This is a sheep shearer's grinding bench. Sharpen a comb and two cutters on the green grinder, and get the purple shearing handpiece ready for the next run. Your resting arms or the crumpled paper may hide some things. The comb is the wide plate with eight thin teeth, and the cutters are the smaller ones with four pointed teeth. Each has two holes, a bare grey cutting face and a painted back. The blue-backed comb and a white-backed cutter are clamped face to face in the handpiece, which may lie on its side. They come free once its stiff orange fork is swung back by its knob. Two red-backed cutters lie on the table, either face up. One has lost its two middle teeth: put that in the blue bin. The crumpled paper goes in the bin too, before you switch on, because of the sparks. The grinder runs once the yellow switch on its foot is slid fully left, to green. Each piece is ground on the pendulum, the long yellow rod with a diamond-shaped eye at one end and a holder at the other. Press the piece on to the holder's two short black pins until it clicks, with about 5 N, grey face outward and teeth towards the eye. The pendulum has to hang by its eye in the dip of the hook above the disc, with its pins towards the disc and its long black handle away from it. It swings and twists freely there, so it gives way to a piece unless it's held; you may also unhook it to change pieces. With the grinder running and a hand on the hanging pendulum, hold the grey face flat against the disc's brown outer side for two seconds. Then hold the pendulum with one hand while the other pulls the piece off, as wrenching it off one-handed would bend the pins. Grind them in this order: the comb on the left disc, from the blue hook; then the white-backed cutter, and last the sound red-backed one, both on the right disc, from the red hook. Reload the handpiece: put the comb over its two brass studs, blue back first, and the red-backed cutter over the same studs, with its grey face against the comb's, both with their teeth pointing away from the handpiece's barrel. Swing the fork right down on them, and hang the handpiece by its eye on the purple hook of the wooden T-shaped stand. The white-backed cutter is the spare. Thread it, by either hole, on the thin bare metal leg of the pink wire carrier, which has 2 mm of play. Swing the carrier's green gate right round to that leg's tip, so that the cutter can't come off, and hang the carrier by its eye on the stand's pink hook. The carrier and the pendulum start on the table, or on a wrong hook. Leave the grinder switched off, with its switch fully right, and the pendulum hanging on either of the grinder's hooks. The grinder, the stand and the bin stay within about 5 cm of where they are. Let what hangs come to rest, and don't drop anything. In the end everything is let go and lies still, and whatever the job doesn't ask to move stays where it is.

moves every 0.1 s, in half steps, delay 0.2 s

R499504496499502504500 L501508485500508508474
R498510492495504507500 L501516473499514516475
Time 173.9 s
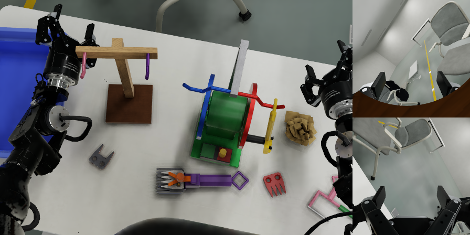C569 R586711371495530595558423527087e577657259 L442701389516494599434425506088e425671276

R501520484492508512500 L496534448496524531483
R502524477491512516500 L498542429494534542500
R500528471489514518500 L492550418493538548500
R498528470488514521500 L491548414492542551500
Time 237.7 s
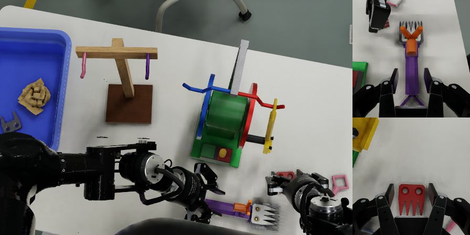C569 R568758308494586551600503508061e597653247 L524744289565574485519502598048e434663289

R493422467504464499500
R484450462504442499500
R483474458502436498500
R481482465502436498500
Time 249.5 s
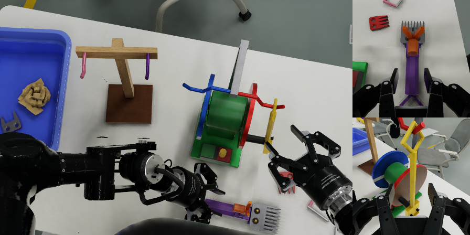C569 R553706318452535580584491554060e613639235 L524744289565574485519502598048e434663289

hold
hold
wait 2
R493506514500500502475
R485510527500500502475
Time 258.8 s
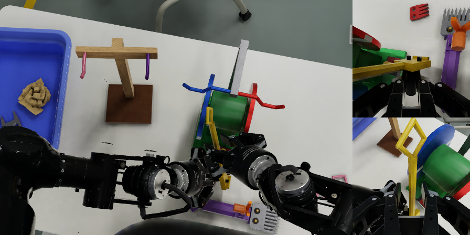C569 R521720317456571554583509555045e596645255 L523741305559577523499473596018e435661291

R500500502500502500513
hold
hold
hold
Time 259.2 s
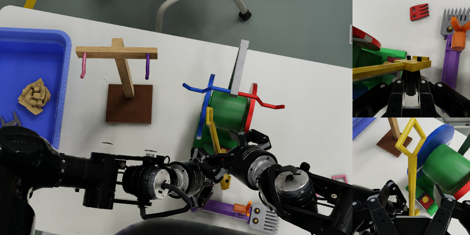C569 R521720317456571555583509555077e596645255 L523741305559577523499473596018e435661291

hold
R508486490
R516472480
R529462472
R534456469502498498500
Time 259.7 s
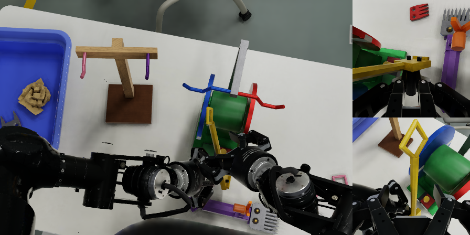C569 R521718316455571554583510555077e598644254 L523741305559577523499473596018e435661291

R541474459499490494500
R546492454498484490500
R549520449497474484500
R547536450494468481500
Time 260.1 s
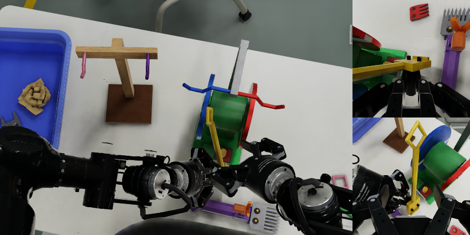C569 R527712308454572552580509559077e605638250 L523741305559577523499473596018e435661291

R554558444491462477500
R560570443491454475500
R563582440491452473500
R561580447491452473500
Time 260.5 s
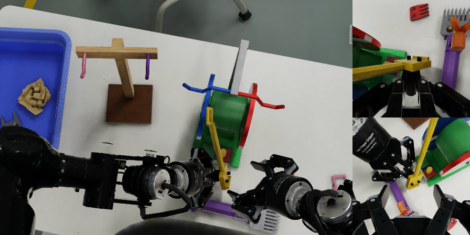C569 R535721295452580535561503579077e609633247 L523741305559577523499473596017e435661291

R546584454489456478500
R533584469492462481500
R515578483495476487500
R498570492497486495500
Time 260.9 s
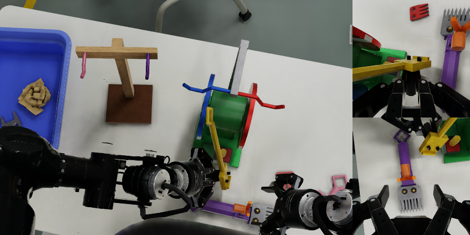C569 R547738285459590514532501595077e606633251 L523741305559577523499473596017e435661291

R491552496498494498500
R493538497
R496518499
R500508500
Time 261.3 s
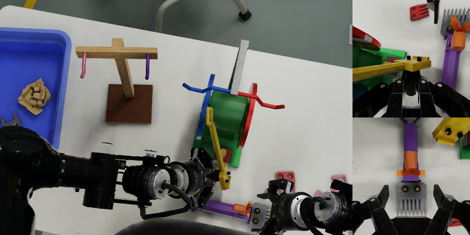C569 R547750283461592508524501597077e600639254 L523741305559577523499473596017e435661291

R502502502
hold
hold
hold
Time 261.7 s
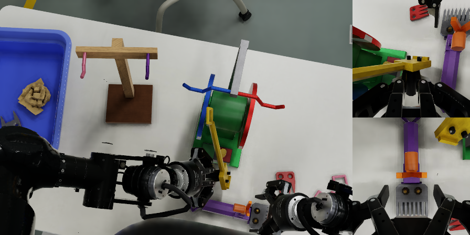C569 R547752283461592508524501597077e599641255 L523741305559577523499473596017e435661291

R500514500
R496526501
R493528497
R494522499
R496516501
R496512499
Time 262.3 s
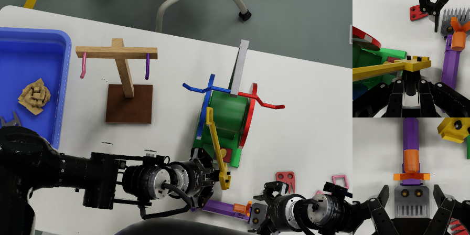C569 R546756283462592508524501597077e597644255 L523741305559577523499473596017e435661291

R497506496
hold
hold
hold
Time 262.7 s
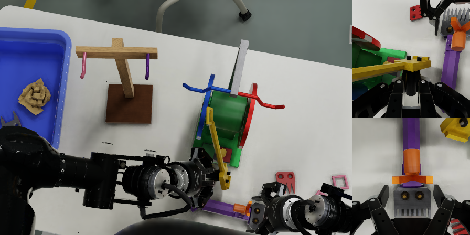C569 R546758283462592508524501597077e596646255 L523741305559577523499473596017e435661291

R500500500498500500460
R500500500498500500460
R500500502500500500460
R500500500500500500460
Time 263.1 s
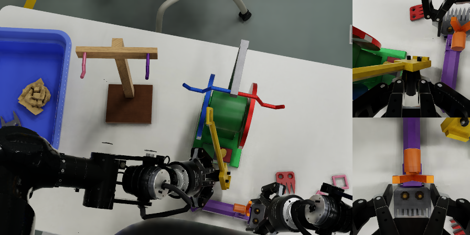C569 R546758283462592508524502597064e596646255 L523741305559577523499473596017e435661291

R500500500500500500460
R500500502500500500460
hold
hold
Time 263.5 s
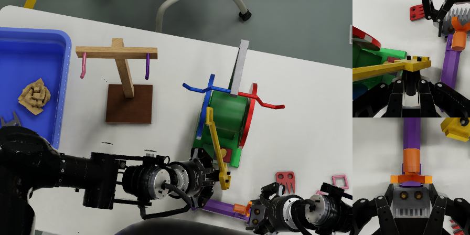C569 R546758283462592508524502597062e596645255 L523741305559577523499473596017e435661291

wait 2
R500480500 L502496498500502498490
R500462500 L501494496
R503446504 L497492496500504498490
R507440505 L497490495499506496490
R521440504506494499490 L497488495499506496490
R533442502509486496490 L496488493499506496490
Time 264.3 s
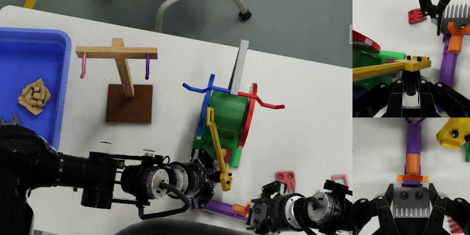C569 R545750283461592507523503597062e599640255 L523739304562576521501473596017e434660291

R533440500516470497490 L498480488501510494490e490478512
R522434500522456498490 L497474484500512492490e487472515
R509438502526448497490 L498468488498512490490
R496442503528446496490 L496468489498512490490
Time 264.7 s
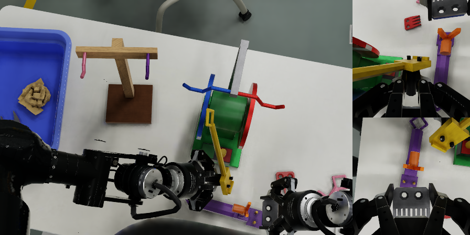C569 R550738283462592508506494600062e605630254 L523736301566573516506474596017e431657293

R490444502528444496490 L494470489500512492490
R488446500526444497490 L495470487498512492490
R488448500528444496490 L495470487498512492490
R486448501528444496490 L494470489498512492490
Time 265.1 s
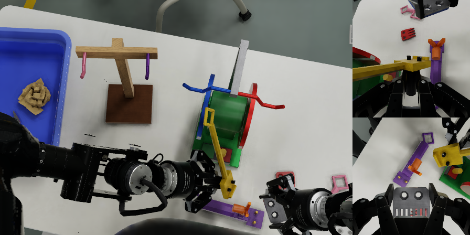C569 R549727283460591510466475591062e607619253 L523729298573568509512475596017e428653294

R485446499528446496490 L494468491498512492490
R485446499530446496490e507466486 L494468493500512492490
R483448497530444496490e509470484 L493466493500512492490
R483448495529446494490 L492466491498512492490
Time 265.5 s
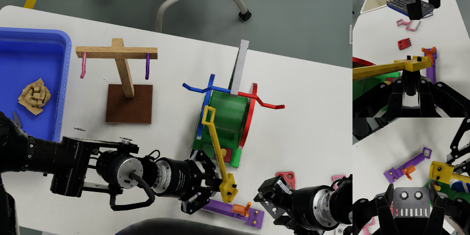C569 R546717284459590512432461562062e607611253 L523723295577563501519475595017e424649295

R485446495529446494490 L493466493498510492490
R484446493529446494490 L495466495498510492490
R482446493531446494490 L495464497498510492490
R482446491531446494490 L496462499500510492490
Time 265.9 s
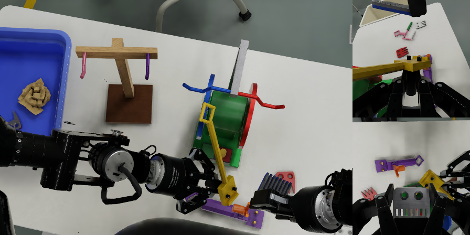C569 R542706283458590514413456521062e608604250 L522716293581558493526475593017e421644296

R480448492529446492490 L496460499500510492490
R480450492529448492490 L496460501498510492490
R473458495529450494490 L496462501498510492490
R469468500527454494490 L494462501498510492490
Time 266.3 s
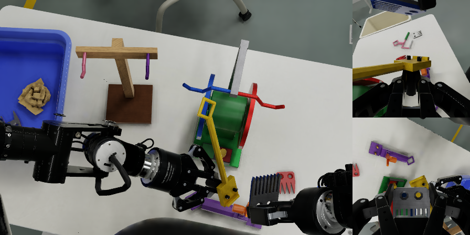C569 R537696280457589516411462476062e607598248 L522708292584553485532474591017e419641296

R459496510519468494490 L495466503499508494490
R451520520512480498490 L497470505501506496490
R463528518504488499490 L498482502e491498496
R476524511 L498488502500502498490e493504495
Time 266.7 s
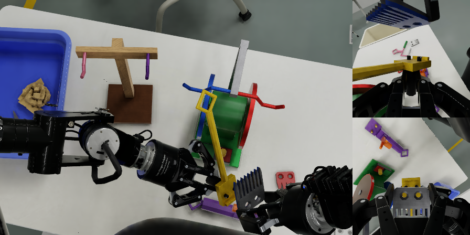C569 R530692282457588519420472447062e605596250 L521701291585549479538474589017e417637296

R485512507
R492504502 L496502503
hold
hold
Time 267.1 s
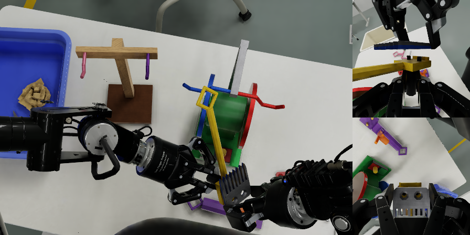C569 R526696284456588518422473444062e600598256 L521699291585548477539473588017e416637296

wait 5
R496502503
R495504507498502500490
R494504509
R495504507
R495506503
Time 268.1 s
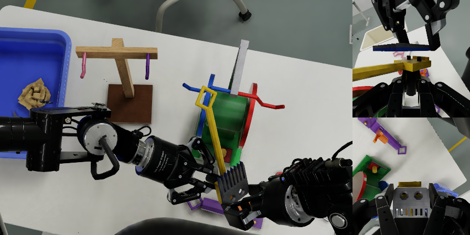C569 R525696285456588518422472445062e600599257 L521699292585548477539473588017e416637295

R495508503
R493508506
R491508506
R491510506
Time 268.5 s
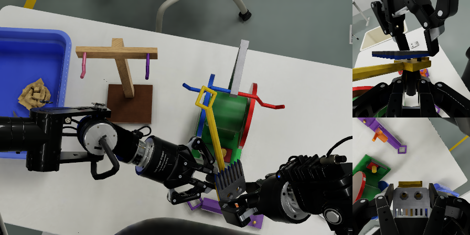C569 R524697286456588518422472445062e598600259 L521699292585548477539473588017e416637295

R491510506
R489508506
R489506506 L504498497
R500500500 L503496495
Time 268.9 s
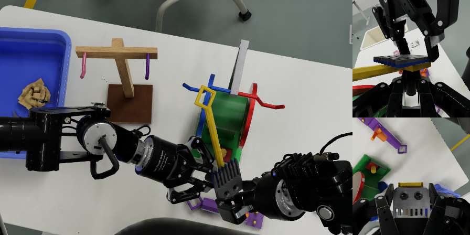C569 R523699288456588518421472445062e597601261 L520700292585548478538473588017e416637295

R500500500 L505494495
L505492495
L505494495
L505494495
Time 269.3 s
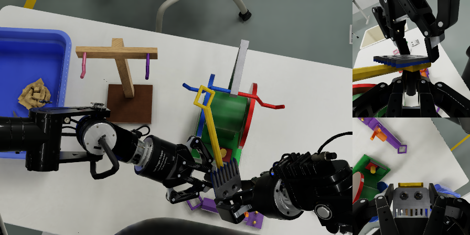C569 R523700288456588518421472445062e596602261 L520700292585549478538473589017e416637295

R498500500500500500516 L505494495
R498500500500500500516 L505494495
R500500500500500500514 L505494495
hold
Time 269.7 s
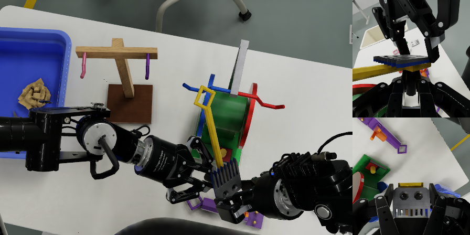C569 R522700288456588518422472445068e596602261 L520699292585548478538473588017e416637295

hold
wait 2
R507492496
R513482493
R522466485 L497502505
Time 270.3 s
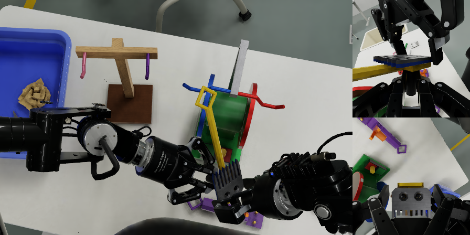C569 R523700288456588518421472445076e597601261 L521699292585548477538473588017e416637295

R527458482 L493504507502498502490
R518472490 L495504507
R506488499 L496504503
L498502500
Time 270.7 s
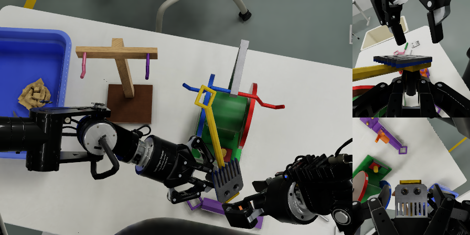C569 R527694285456588518421472445076e600597256 L520699292585548478538473588017e416637295

L496502501
hold
hold
hold
R509500504501506504460 L487512517507494505490
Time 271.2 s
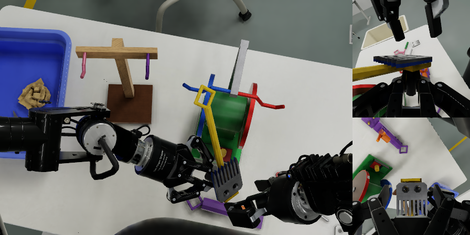C569 R527693285456588518421472445076e601597255 L520699293585548479538472588017e416637295

R518500511500514508460 L476522531512488510490
R519530533501528514460 L454538556520480518490
R515556554502538520460 L439548573527476523490
R512588561501544524466 L424554589532472528490
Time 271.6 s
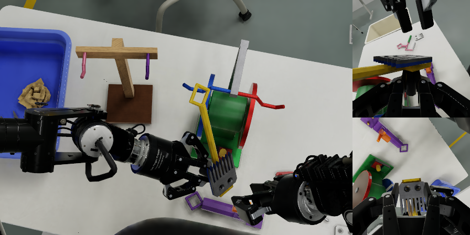C569 R529693288454586522419469450040e603599253 L517703297583554487534468588017e414636294

R507604564501546526482 L419556592534470528490
R502614559501546526500 L419554594534468528490
R500614559504546528500 L421556593535468530490
R499620555505546525500 L429554594536470527490
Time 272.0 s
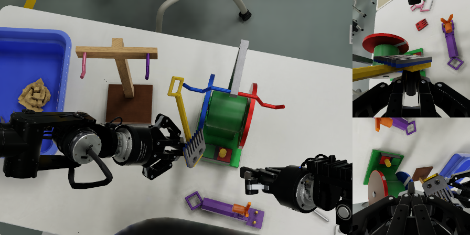C569 R532709303449576541414455476000e604616256 L502713315571568518524452585017e410634292

R499624553507546523500 L437552592536472527490
R492614542505532515500 L467542568527480523490
R491602535502520510500 L495530544520486516490
R489576527501510506500 L520518518512492508490
